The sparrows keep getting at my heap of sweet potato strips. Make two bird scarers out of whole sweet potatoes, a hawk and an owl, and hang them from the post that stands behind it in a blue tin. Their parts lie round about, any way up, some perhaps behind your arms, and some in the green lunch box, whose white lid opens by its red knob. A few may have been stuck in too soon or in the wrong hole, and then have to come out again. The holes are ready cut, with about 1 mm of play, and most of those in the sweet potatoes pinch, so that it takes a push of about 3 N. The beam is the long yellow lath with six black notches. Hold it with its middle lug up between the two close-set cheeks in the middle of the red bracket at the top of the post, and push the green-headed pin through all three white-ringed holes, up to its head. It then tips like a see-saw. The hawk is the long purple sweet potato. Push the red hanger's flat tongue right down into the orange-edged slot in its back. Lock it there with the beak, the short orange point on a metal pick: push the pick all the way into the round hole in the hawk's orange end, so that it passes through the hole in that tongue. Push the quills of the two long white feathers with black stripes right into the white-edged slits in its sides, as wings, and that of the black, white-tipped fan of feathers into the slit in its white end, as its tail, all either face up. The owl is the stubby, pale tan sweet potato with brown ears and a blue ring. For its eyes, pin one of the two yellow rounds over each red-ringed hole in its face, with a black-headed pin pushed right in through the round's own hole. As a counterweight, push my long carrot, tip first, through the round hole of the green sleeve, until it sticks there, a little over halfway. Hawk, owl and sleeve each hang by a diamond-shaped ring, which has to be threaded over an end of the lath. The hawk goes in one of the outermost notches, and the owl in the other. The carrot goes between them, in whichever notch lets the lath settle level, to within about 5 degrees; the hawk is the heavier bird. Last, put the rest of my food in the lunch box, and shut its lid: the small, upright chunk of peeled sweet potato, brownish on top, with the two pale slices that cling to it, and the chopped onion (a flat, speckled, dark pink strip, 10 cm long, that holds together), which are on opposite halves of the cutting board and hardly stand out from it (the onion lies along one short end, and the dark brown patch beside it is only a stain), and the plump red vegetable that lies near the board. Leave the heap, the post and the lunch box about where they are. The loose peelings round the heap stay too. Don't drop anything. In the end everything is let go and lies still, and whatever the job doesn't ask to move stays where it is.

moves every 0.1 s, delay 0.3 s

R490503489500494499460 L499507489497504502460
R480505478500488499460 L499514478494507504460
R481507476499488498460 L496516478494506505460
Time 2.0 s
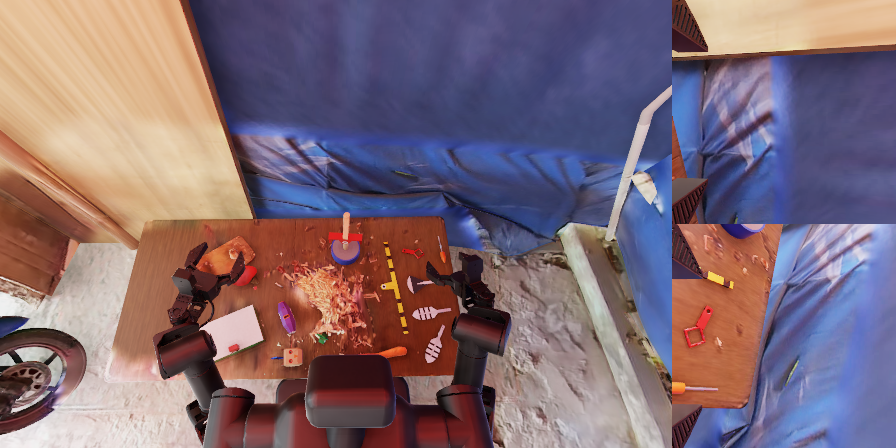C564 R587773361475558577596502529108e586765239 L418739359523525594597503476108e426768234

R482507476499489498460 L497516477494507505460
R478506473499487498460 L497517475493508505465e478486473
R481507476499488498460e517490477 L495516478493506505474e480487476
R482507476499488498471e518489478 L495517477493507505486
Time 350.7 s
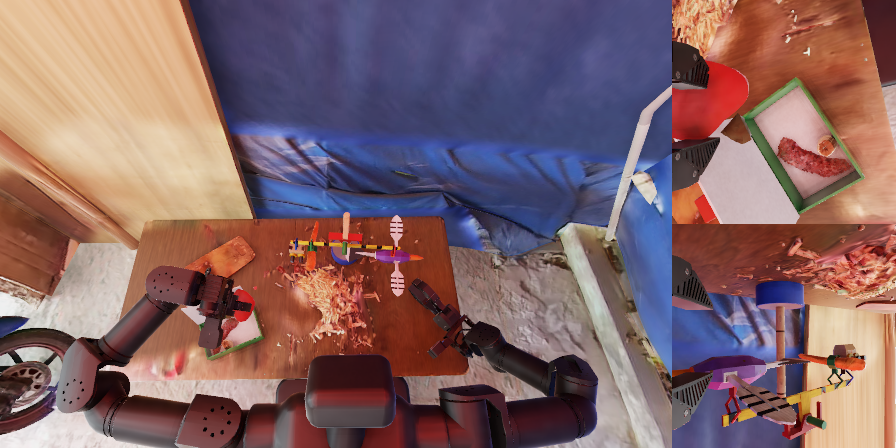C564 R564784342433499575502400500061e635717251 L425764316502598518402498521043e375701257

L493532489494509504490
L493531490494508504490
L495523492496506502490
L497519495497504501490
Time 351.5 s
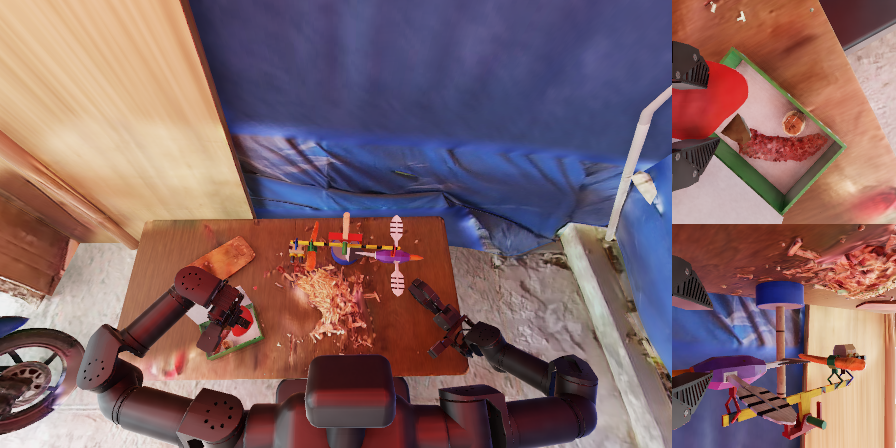C564 R564784342433499575502400500061e635717251 L419787309495600505410493543043e378708262

L500507499499501500490
L500507499
L499507499
L500507499499501501490
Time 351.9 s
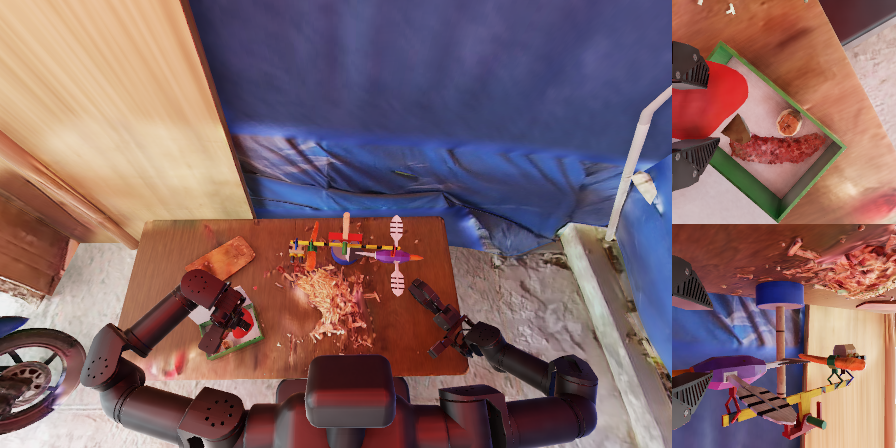C564 R564784342433499575502400500061e635717251 L419792308494600504411493545043e378710263

L500505500
L500503500
hold
hold
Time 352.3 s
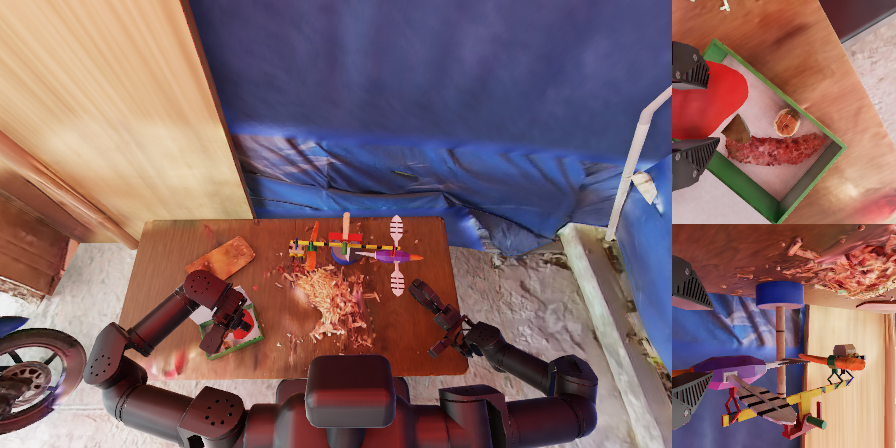C564 R564784342433499575502400500061e635717251 L419794308493600503412492546043e379711263

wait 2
L499502501503499500490
L497505502505498500490
L497505500505498500490
L499505500
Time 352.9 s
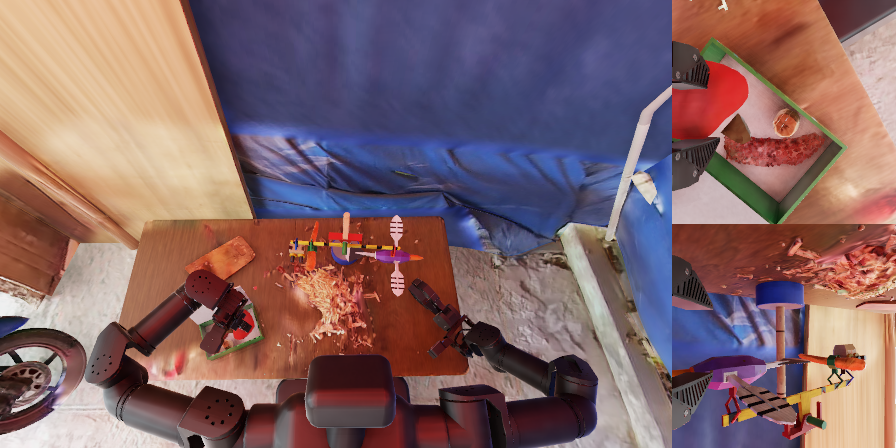C564 R564784342433499575502400500061e635717251 L418795308493600504412492546043e379711263

L501506499
L501506500
L501506500
L501506500
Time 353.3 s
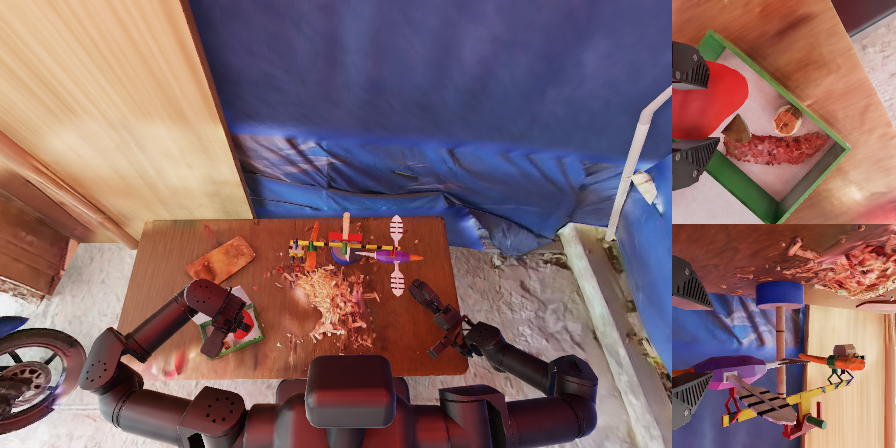C564 R564784342433499575502400500061e635717251 L417797308493599509411490544043e377710260

L501506500
L501507500
L500508500
L500507500
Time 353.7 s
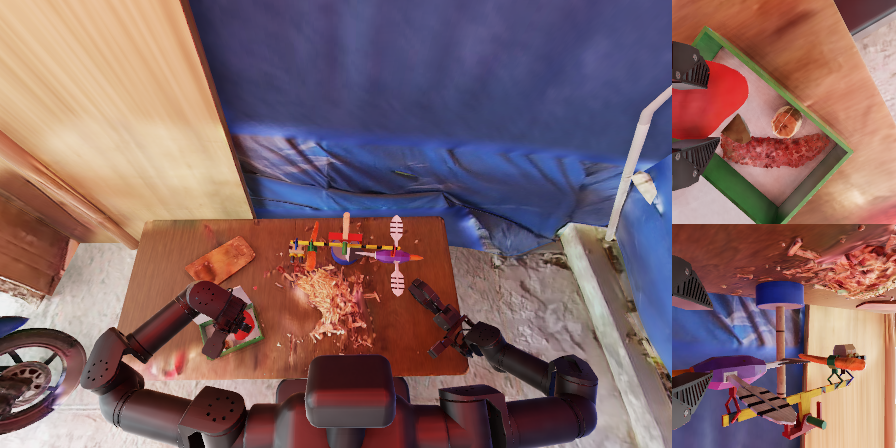C564 R564784342433499575502400500061e635717251 L418800308493599509411490544043e377711260

L500506500
L500507500
L501507499
L501507499
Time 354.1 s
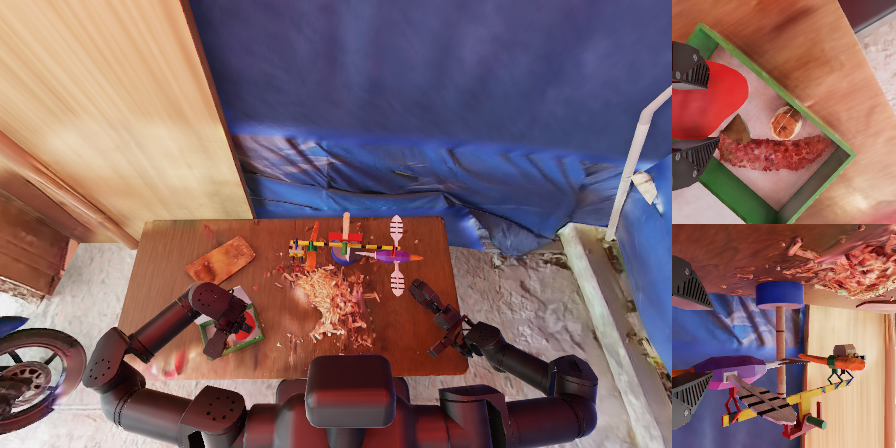C564 R564784342433499575502400500061e635717251 L418802309493599509411490544043e378712261

L501507499
L500507500
L500507500
L500507500
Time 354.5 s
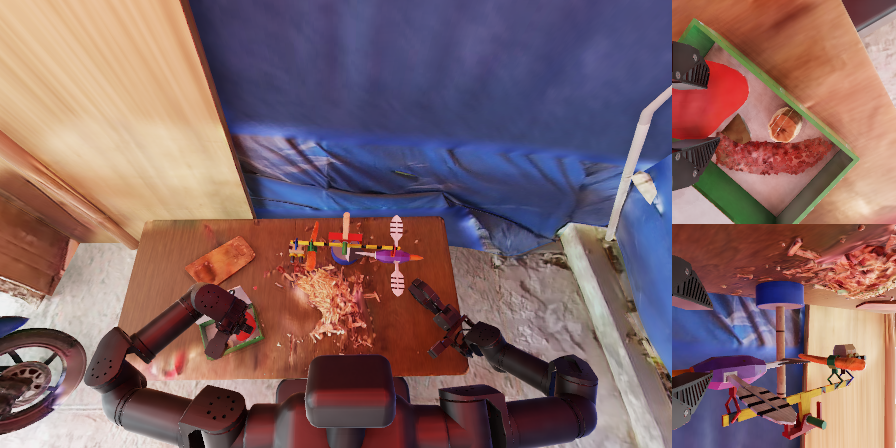C564 R564784342433499575502400500061e635717251 L418805308493599509411490544043e378713261

L501506499
L501505499
L500504500
L500504500
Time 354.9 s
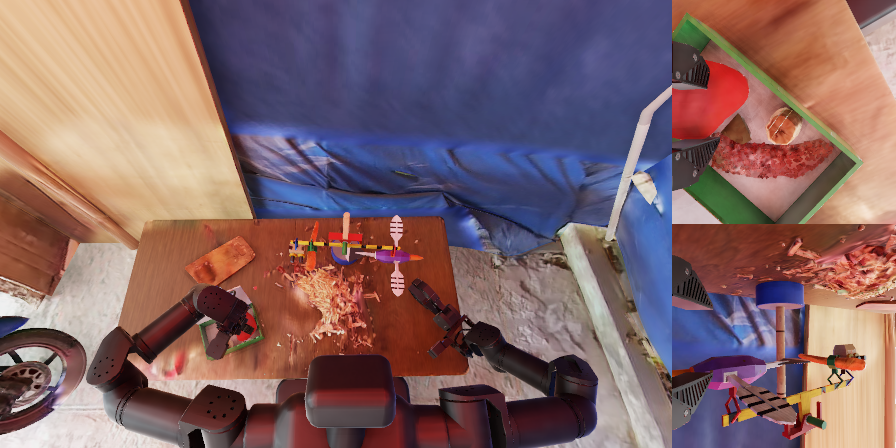C564 R564784342433499575502400500061e635717251 L417808309493599509411490544043e378714261

L500503500
L501503500
L501504500
L501504500
